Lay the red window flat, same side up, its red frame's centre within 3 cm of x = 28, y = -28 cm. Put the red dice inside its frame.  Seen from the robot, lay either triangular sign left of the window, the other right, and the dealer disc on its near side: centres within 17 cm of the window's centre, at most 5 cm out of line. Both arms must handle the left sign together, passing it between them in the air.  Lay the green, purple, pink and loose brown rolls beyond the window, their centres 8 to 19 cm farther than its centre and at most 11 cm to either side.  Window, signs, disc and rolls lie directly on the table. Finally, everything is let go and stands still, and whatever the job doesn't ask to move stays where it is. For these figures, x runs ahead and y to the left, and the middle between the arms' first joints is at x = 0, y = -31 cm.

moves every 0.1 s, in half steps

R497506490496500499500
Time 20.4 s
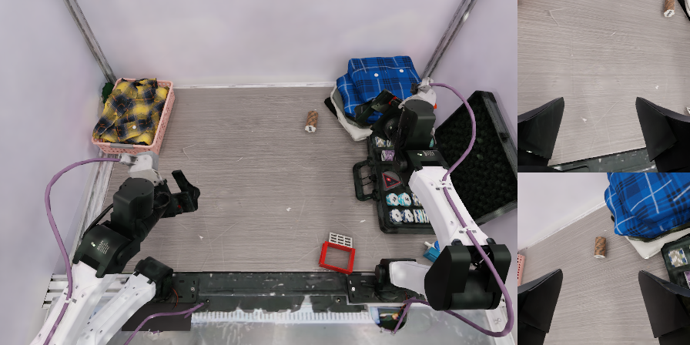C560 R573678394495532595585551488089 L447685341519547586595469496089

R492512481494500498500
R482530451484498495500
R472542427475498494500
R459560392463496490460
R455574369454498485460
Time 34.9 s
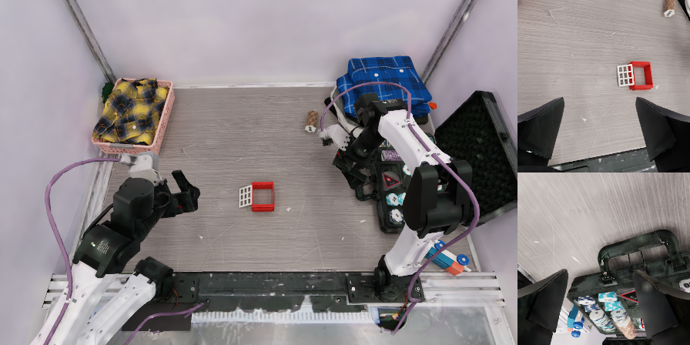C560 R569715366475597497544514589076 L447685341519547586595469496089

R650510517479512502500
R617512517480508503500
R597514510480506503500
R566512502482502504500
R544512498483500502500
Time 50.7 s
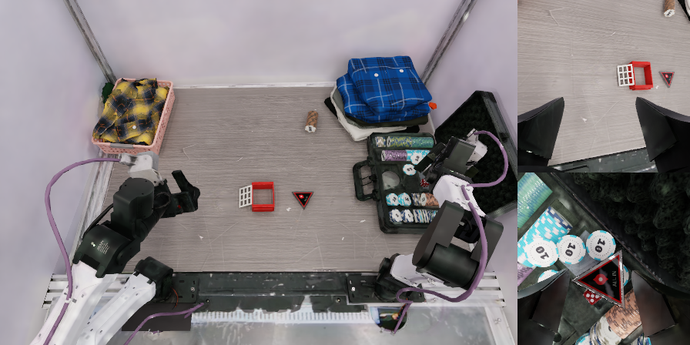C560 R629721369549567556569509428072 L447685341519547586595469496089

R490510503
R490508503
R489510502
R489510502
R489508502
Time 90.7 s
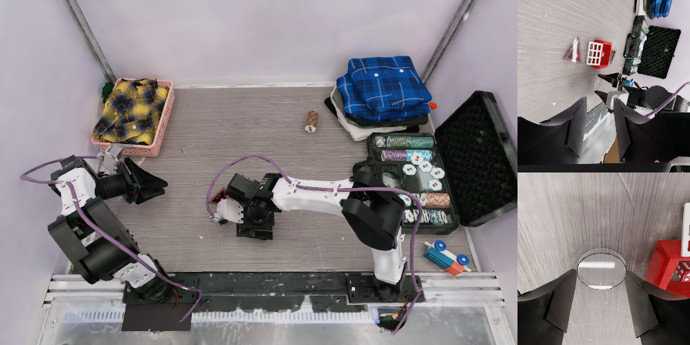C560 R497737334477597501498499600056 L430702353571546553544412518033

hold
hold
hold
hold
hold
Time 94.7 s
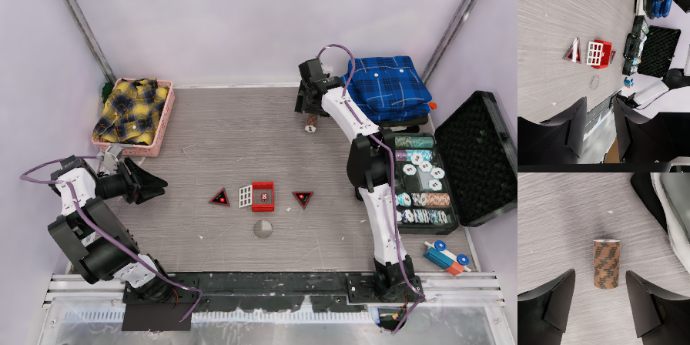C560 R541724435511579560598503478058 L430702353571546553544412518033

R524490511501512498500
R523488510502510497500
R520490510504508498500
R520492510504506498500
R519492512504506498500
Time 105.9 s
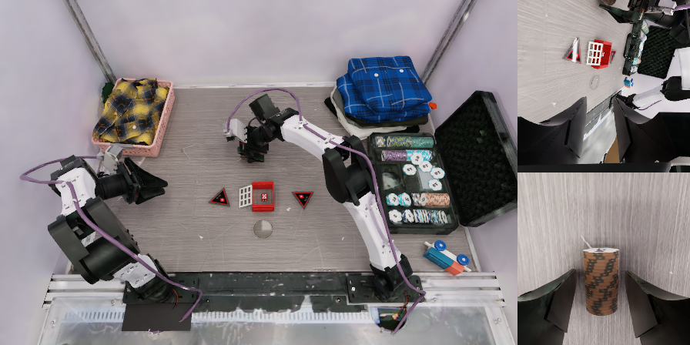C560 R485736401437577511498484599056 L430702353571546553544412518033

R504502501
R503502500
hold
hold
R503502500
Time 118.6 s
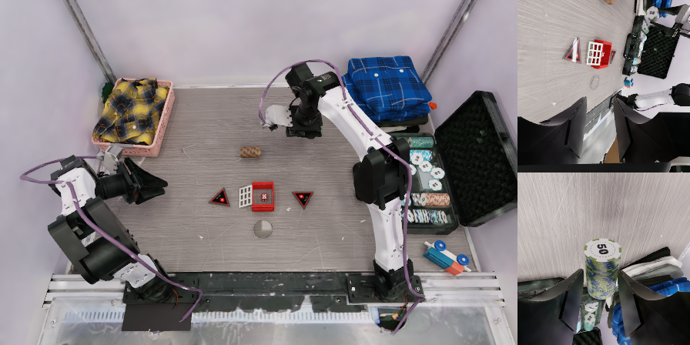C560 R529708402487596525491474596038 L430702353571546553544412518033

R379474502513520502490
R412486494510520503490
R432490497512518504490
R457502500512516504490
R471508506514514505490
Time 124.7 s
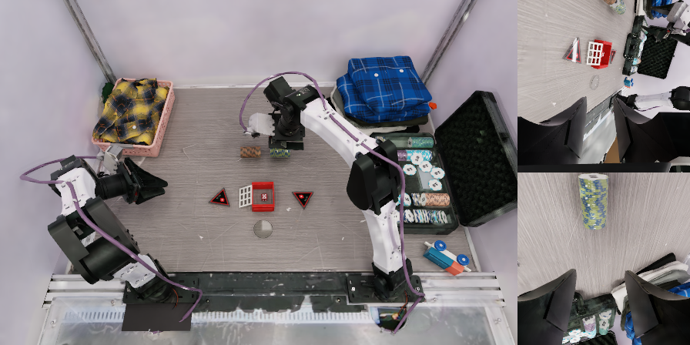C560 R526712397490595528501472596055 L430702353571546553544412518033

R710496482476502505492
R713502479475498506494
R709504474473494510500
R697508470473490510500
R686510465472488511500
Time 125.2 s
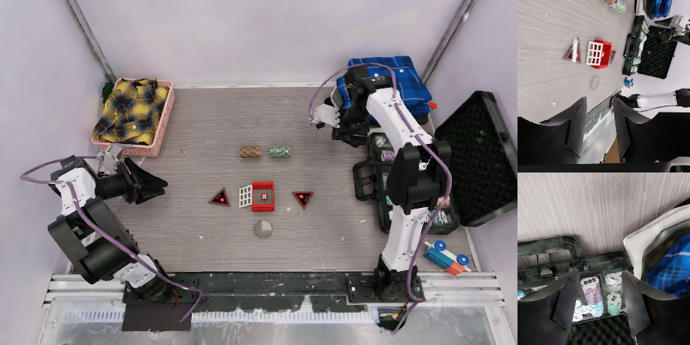C560 R572711397490598518509483598049 L430702353571546553544412518033

R660512463473486510500
R636510462473486510500
R599508471477486510500
R571516478479488512500
R540520477479490512500
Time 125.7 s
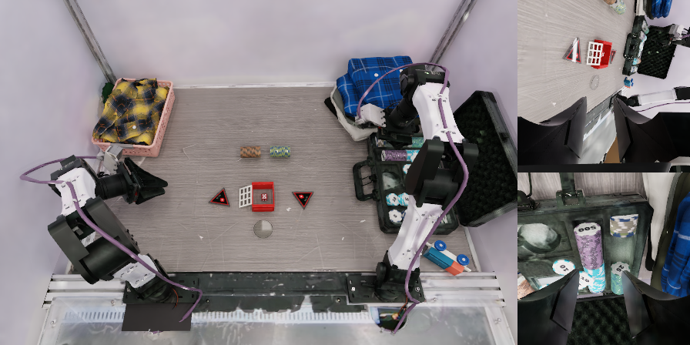C560 R599711394488599509507491599049 L430702353571546553544412518033

R518516479483492510500
R500512483486494509500
R492512484488496509500
R491510486490498510500
R492512487490500510500
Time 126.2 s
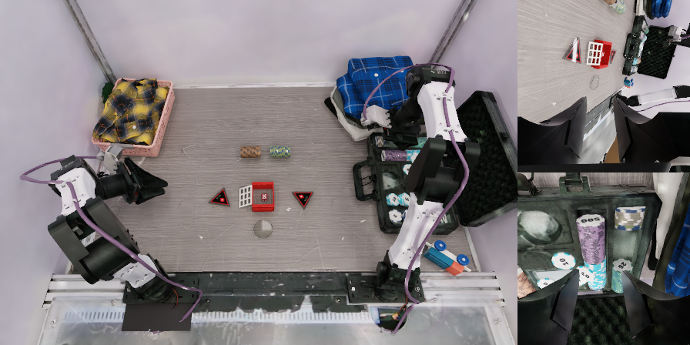C560 R601711393487599507504494600049 L430702353571546553544412518033

R490512487490500510500
R490512487490500510500
R490512490491500508500
R494508491494500505500
R498502496
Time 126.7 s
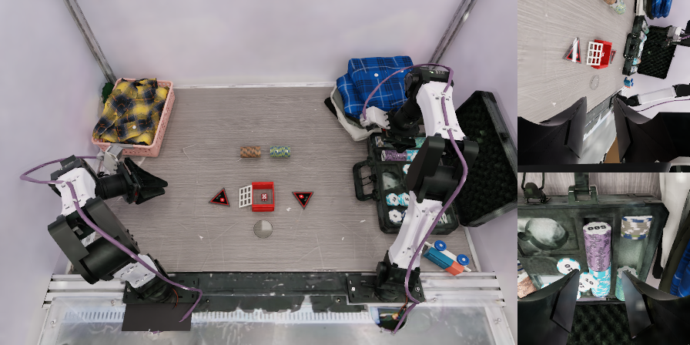C560 R600713392483599502504498600049 L430702353571546553544412518033

hold
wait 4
R503506500
R503510500
R501520498
R501530498498498499500
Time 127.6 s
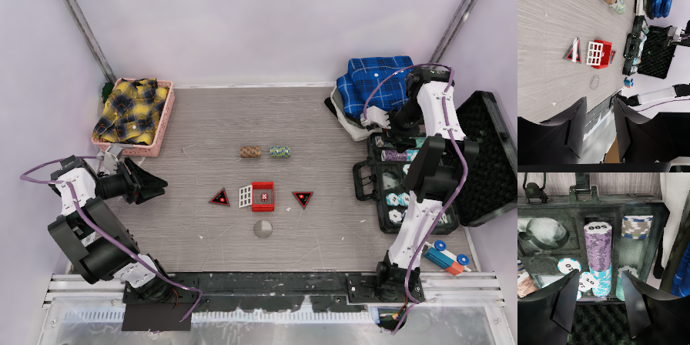C560 R600713392483599502504499600049 L430702353571546553544412518033

R501540498
R502542501498498499500
R500548503
R502550504
R502550504498500499500
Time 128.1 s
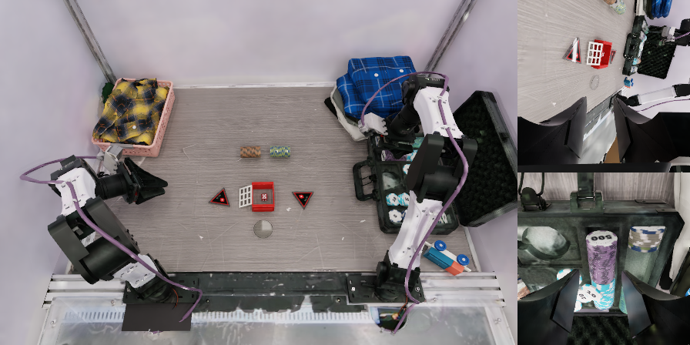C560 R600720391483598500503501600049 L430702353571546553544412518033

R502546504
R501538506
R502534501
R502524501
R502520501
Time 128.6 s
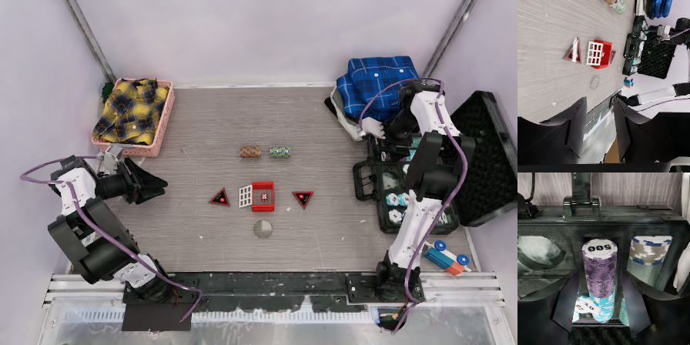C560 R600725391483598500503501600049 L430702353571546553544412518033

R502516501
R501514498
R500514497
R501514496
R501512496
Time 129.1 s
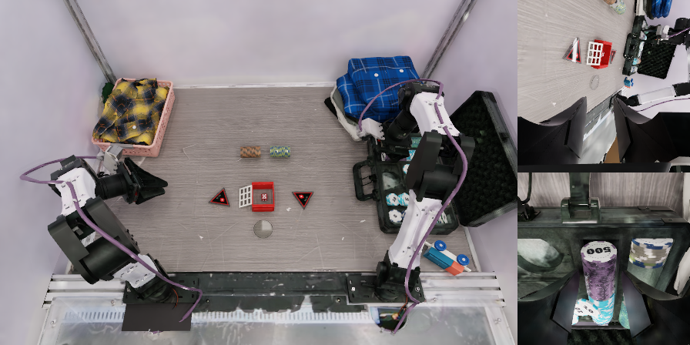C560 R600726391483598499503501600049 L430702353571546553544412518033

R501506498
hold
hold
R502502501498500499478
R502502501498500499478
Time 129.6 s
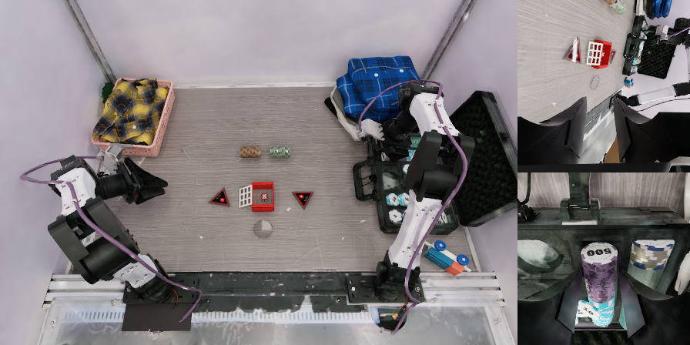C560 R600727392483598500503501600040 L430702353571546553544412518033

R501502498498500499484
R502500497498500499489
R502500497498500499489
R502500497498500499489
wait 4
R501492498
R501482498501500498490
R501458498506500499490
R501436498510500500490
R501408498514500498490
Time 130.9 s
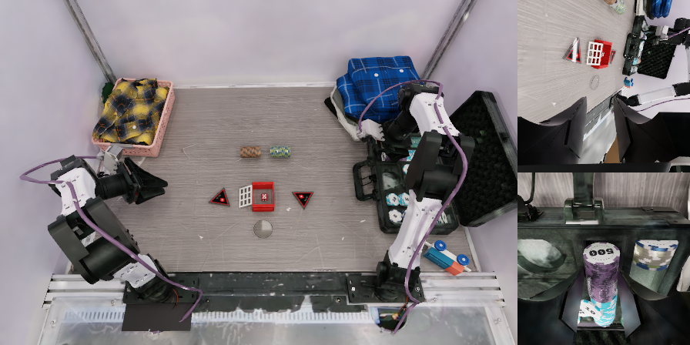C560 R600726391483598498503502600038 L430702353571546553544412518033

R500384503521500498490
R500370503526500499490
R500364503528500499490
R498378503527500500490
R495396504524500501490
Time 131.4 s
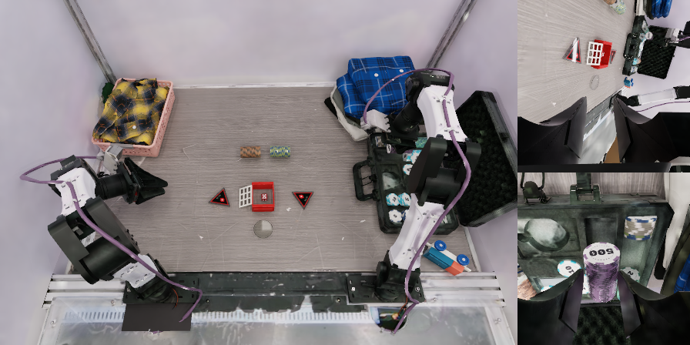C560 R600714391484599505503496600038 L430702353571546553544412518033

R470420500522500501490
R449434502522500501490
R412440501523500502490
R377446501524500501490
R343452503529500502490
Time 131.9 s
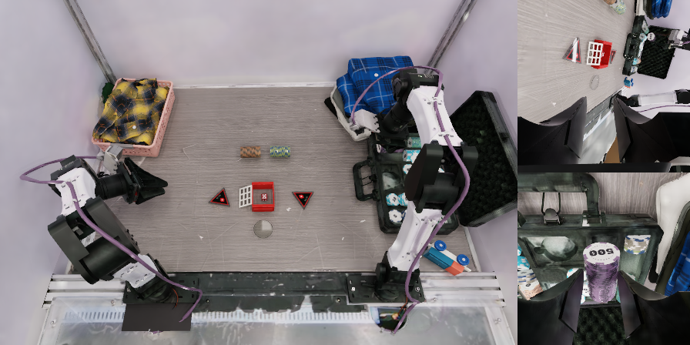C560 R588710389484599506500494600038 L430702353571546553544412518033

R329454505532504501490
R315454507533508502490
R307452511536512505490
R300454513538514506490
R296454512537514508490
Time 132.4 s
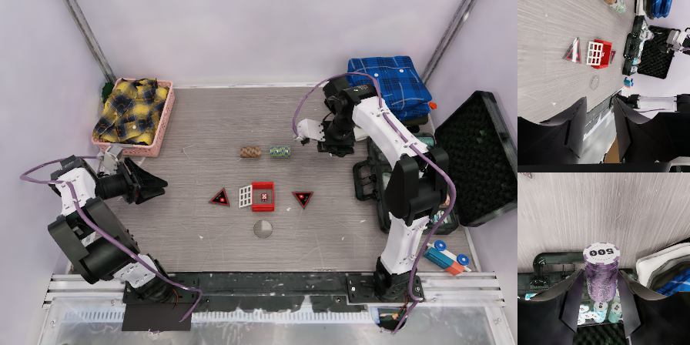C560 R550710385487598514493485599038 L430702353571546553544412518033

R299456512536516509490
R298458519534516511490
R308462526533518512490
R318462523532516511490
R337460521530516513490
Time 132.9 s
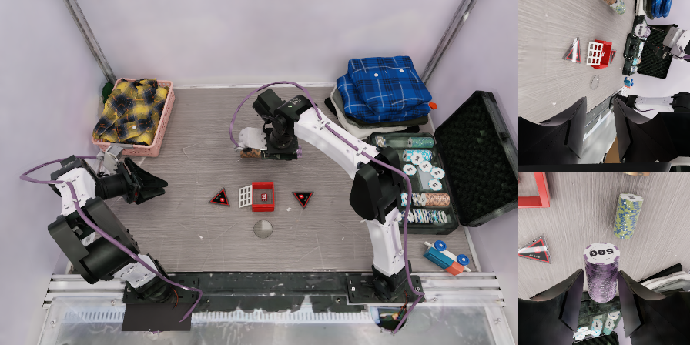C560 R512710384487596525492474596038 L430702353571546553544412518033

R354458515527514510490
R380464510523514510490
R400472510520512510490
R428490506517512508490
R446498505515510506490
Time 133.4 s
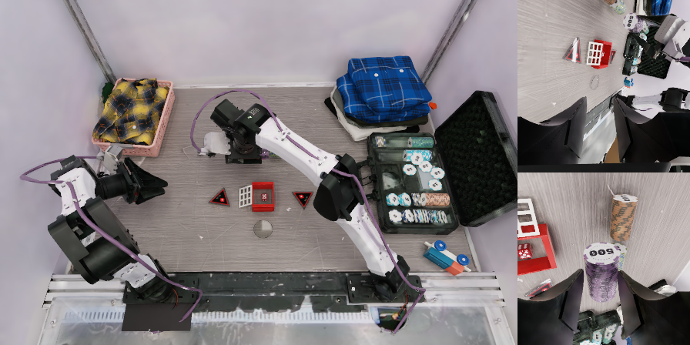C560 R490714384487594531494468594038 L430702353571546553544412518033

R464506508516510509490
R469510512516508512490
R472516517516506515490
R473510520520506517490
R466496525523504522490
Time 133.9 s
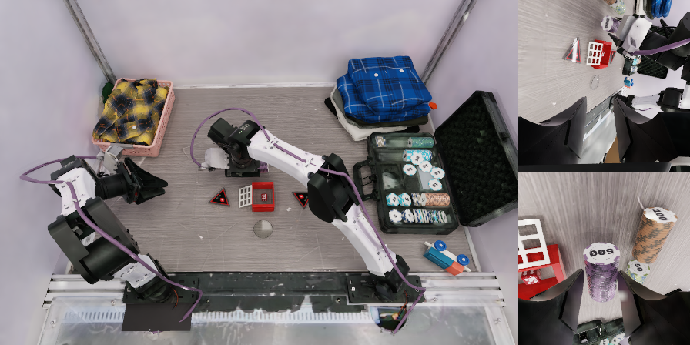C560 R491731382494596528494472596038 L430702353571546553544412518033

R465486526525504524490
R461470528525504526490
R458470529524502528490
R462478524520502523490
R466486519517502520490
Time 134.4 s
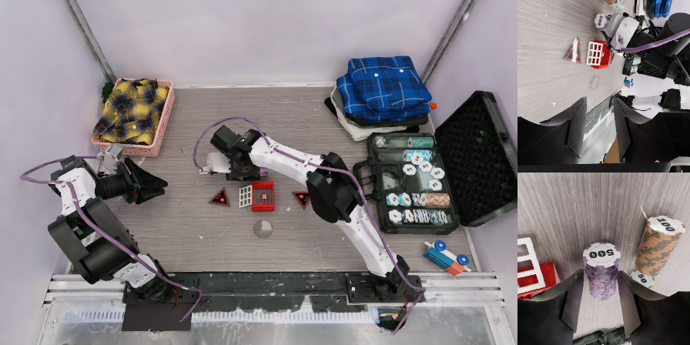C560 R490735384491594534495466594038 L430702353571546553544412518033

R468488516514502518490
R470490510510502517490
R473490510508502516490
R473490510505502516490
R474490508505502516490
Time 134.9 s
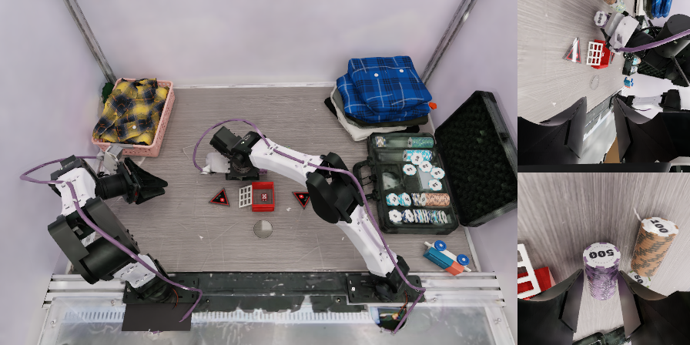C560 R490735385491592537496462593038 L430702353571546553544412518033

R472490507504500515490
R474490508504502515490
R474490505504500515490
R474490505504500515490
R475490506504500515490
R478490503503500512490
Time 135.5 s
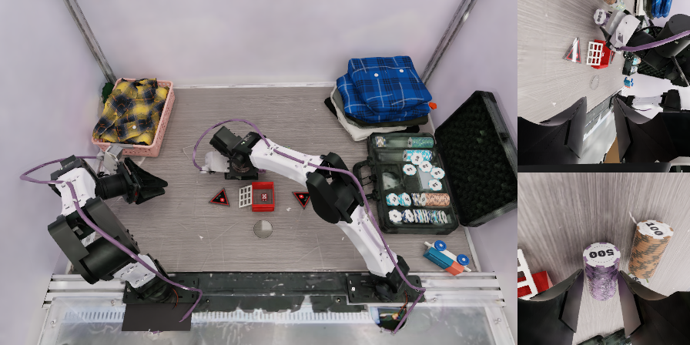C560 R488735386489592539497461592038 L430702353571546553544412518033

R482490501500500510490
R486490499500500510490
R487490498500500507490
R487492498500500507490
R487492498500500507490
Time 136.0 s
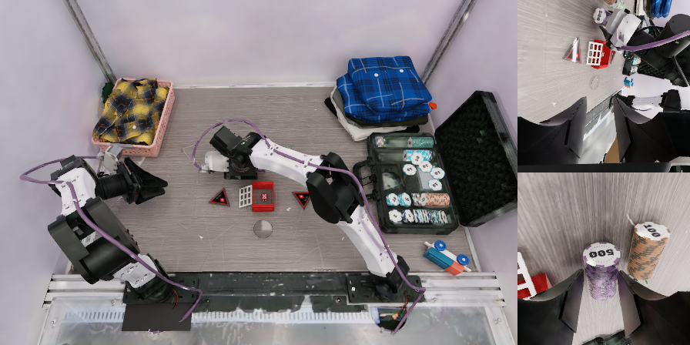C560 R488735386488591539498460592038 L430702353571546553544412518033

R487492498500500507490
R490492497498498506490
R492492497
R497492498
R498494496
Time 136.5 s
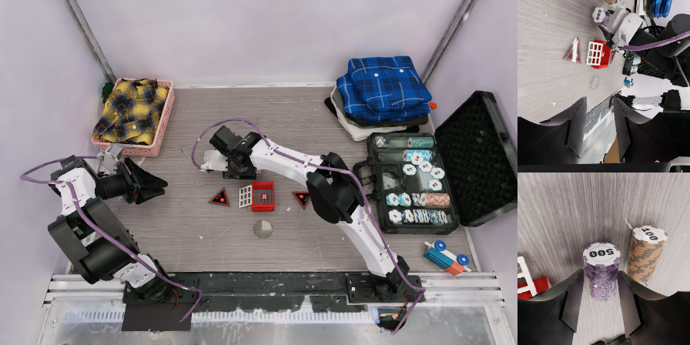C560 R487735386486591539499460592038 L430702353571546553544412518033

R500494497
R501494498
R503494500
R503494500
R504494501
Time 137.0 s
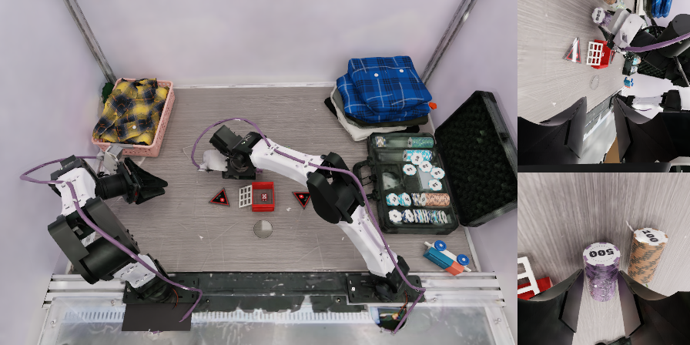C560 R486735386484591538499461592038 L430702353571546553544412518033

R504494501
R504496501
R504494501
R504496501
R504496501502500497519
R504496501502500497519
R503496502502500497517
R505494504
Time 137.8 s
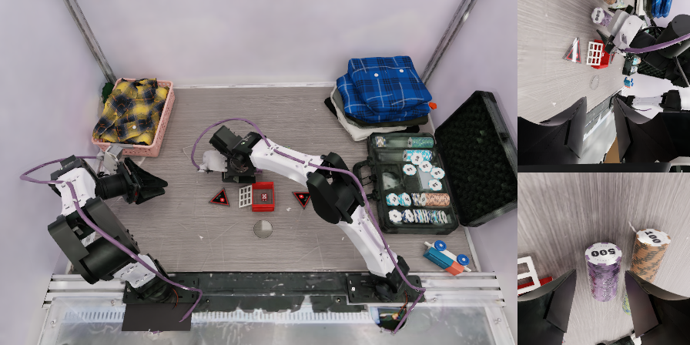C560 R486735385484592537499462593056 L430702353571546553544412518033

R505494506
R504494508
R502494507
R502494507
R502492507
R503474502
R505456496
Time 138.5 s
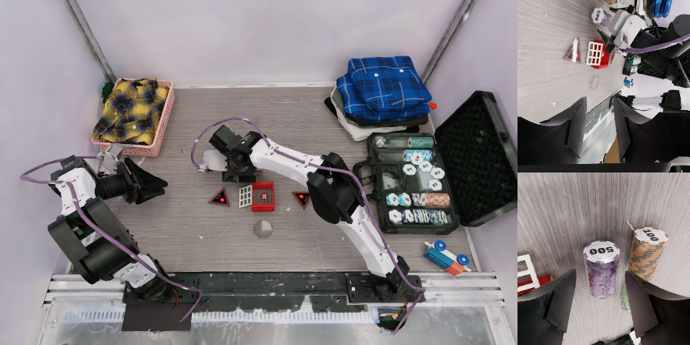C560 R486733385485591538499462592056 L430702353571546553544412518033

R508428489
R510406483
R511398478
R516404475
R536432472495502494500
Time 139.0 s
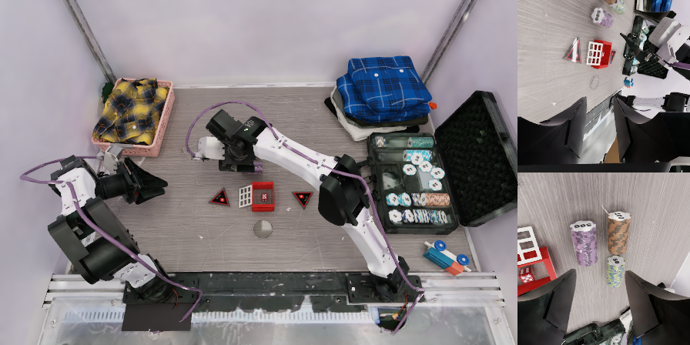C560 R485714384481589541499458591056 L430702353571546553544412518033

R554460468490504490500
R587488467487504488500
R611508468484506485500
R646524465480506483492
R664526471479506484492
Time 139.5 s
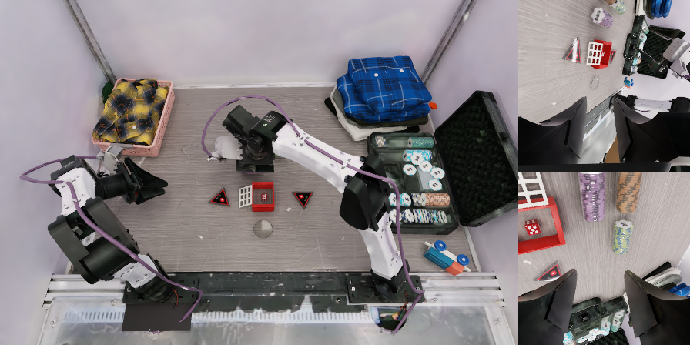C560 R503708377489592536499463593052 L430702353571546553544412518033

R685530466478506486494
R690528462477504488500
R701530458477502488500
R706530454475500486500
R713536449471498486500
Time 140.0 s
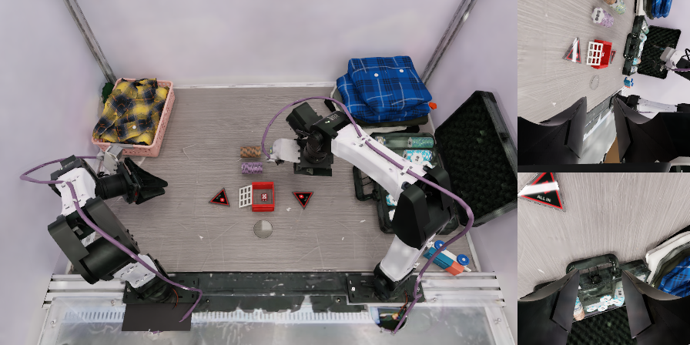C560 R544707371500596528503472596049 L430702353571546553544412518033

R714538445468498483500
R710542442465496484500
R704544438463494482500
R689544437464490485500
R677542437462488487500
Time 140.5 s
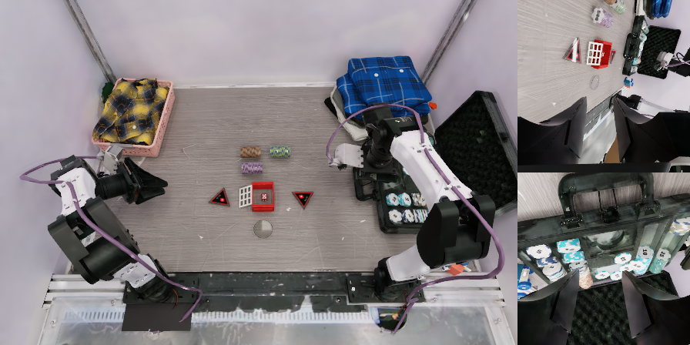C560 R587708364511598517509482598049 L430702353571546553544412518033

R656538445464488491500
R641538448466488492500
R618538453469486494500
R600540457470488497500
R576542465471488498500
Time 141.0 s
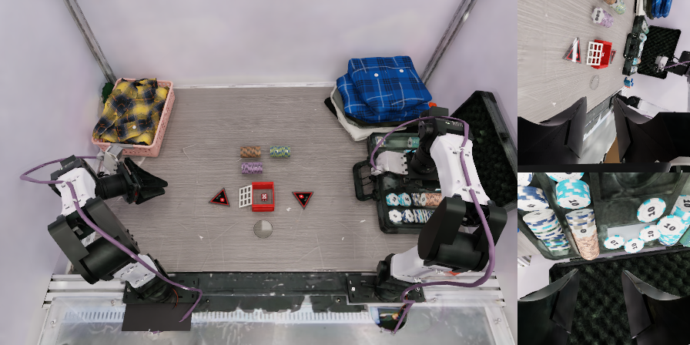C560 R614708357518598509508489599049 L430702353571546553544412518033

R560542470472490501500
R540540477476492502500
R526536482480494503500
R515530486483496502500
R508530489485498504500
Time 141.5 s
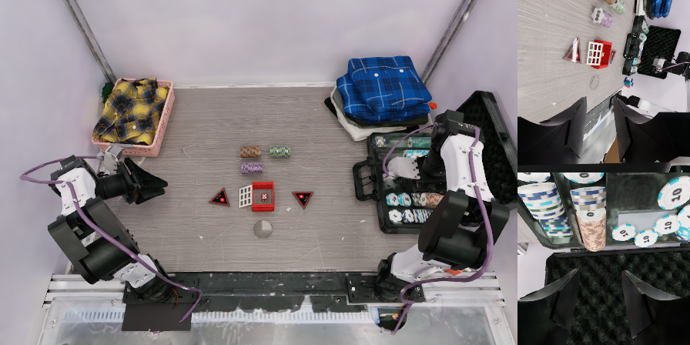C560 R621709355519598504504495600049 L430702353571546553544412518033

R504530491486500505500
R503532490485500506500
R503532490485502506500
R503532490485502506500
R502528491488502506500
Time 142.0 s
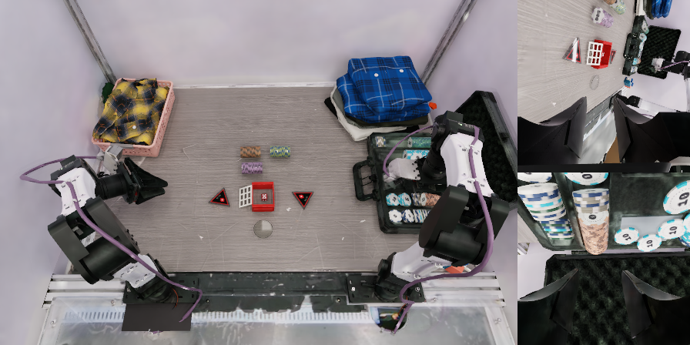C560 R622712354518598500504499600049 L430702353571546553544412518033

R499514492492500504500
R498504493
R496502495
R495502496
R497502498
